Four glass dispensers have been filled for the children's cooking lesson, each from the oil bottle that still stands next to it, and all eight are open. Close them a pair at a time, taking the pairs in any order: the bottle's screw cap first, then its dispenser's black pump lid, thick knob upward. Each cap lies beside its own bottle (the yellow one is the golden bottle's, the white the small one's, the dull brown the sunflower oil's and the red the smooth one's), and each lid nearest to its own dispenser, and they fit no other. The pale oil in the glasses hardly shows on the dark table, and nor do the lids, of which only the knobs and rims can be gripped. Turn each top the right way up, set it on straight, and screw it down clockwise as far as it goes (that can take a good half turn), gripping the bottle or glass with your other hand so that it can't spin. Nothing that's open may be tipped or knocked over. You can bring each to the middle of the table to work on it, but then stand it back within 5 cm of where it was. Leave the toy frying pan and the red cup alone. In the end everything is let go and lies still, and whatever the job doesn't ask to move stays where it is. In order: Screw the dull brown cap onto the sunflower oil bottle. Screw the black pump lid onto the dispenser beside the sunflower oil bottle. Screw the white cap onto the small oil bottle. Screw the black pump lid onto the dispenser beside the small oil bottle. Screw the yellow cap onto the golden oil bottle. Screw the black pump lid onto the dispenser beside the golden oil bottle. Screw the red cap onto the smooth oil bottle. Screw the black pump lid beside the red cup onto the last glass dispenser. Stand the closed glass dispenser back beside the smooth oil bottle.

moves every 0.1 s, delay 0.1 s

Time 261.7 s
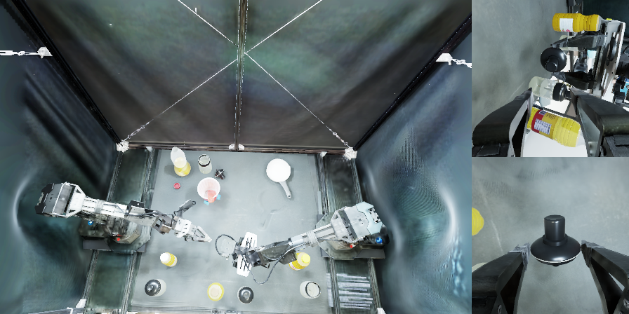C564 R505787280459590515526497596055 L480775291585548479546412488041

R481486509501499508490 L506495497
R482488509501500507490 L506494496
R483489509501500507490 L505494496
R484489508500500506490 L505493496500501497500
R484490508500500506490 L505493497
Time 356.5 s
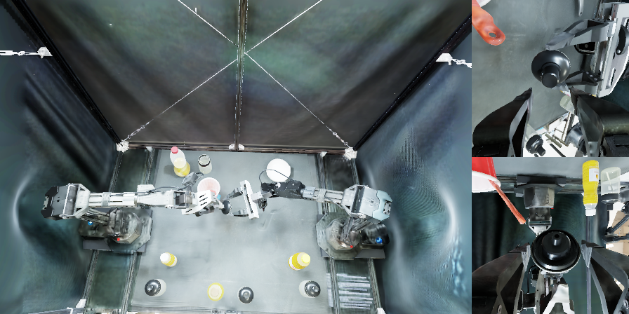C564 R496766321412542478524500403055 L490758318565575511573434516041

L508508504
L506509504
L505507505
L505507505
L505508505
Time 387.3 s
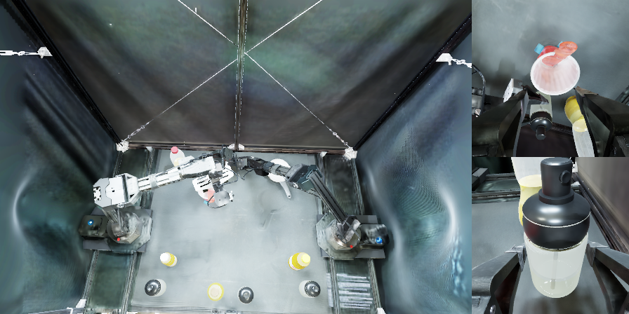C564 R468799384402518507507501600062 L485760342498600500409498458053

R495501502
R496499500
R497500499501500500514
R498500500501500500507
R498500500501500500505
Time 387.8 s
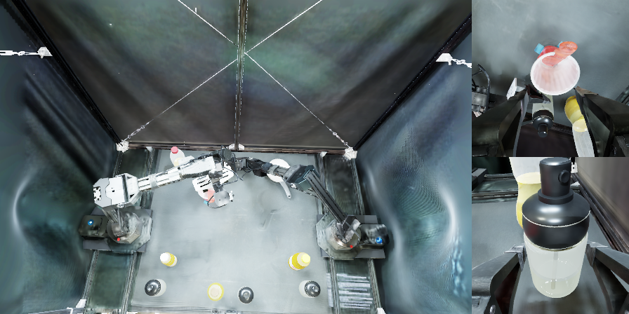C564 R467800384402516507507500600067 L485760342498600500409498458053

R498497500
R498498500
R498497500
R498498499
R499499499
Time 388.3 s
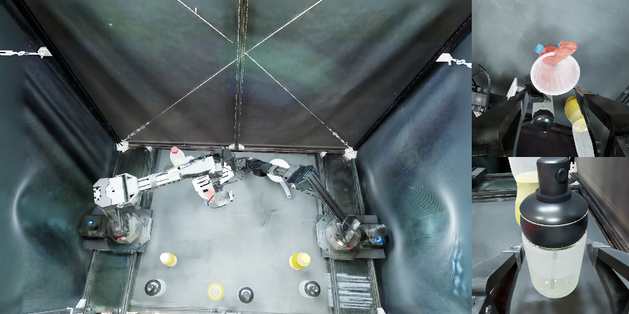C564 R466800385402516507507500600067 L485760342498600500409498458053

R505499498
R512498500
R524496500
R530490501
R531487504
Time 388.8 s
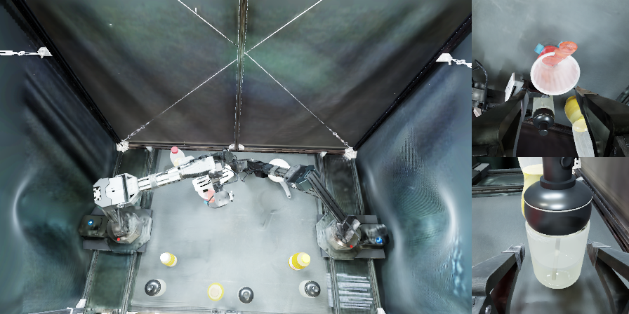C564 R470802382402517506506500600067 L485760342498600500409498458053

R528488506
R523490505
R520491504
R517491503
R515491503
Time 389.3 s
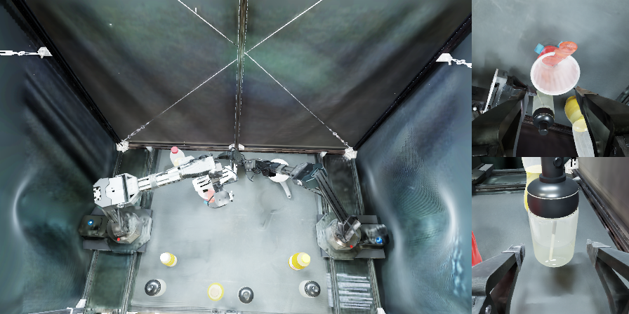C564 R479800382402517506506500600067 L485760342498600500409498458053

R514492504
R514492505
R514493505
R513494504
R510494504
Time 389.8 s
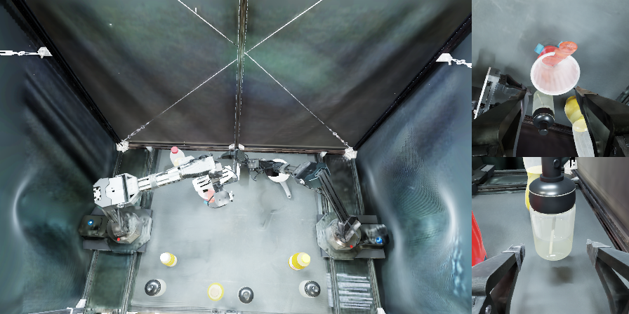C564 R482799382402516506506500600067 L485760342498600500409498458053

R508494504
R506495503
R506494504
R506495504
R506495504
R504496503
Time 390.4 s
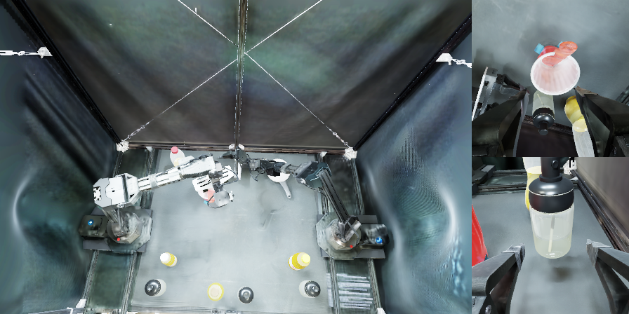C564 R483798382401516506506500600067 L485760342498600500409498458053

R503498502
hold
hold
hold
hold
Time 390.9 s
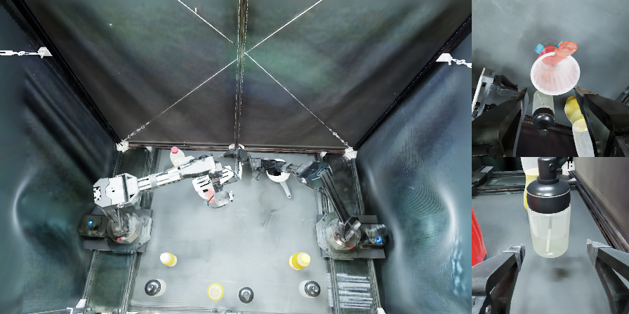C564 R484797383402516507507500600067 L485760342498600500409498458053

hold
hold
hold
hold
hold
